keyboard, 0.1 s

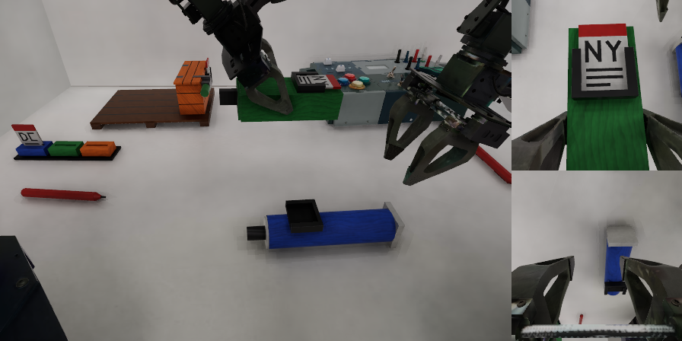R 190 230 322, -34 94 -3, 6 -2 -100, 52. L 35 174 419, 60 79 13, 10 8 -99, 57. Camera 324, -1 60 80, 100 1 0

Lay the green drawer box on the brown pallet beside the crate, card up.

R> a9 f3 s7 L> a9 r6 w7 q3 x11
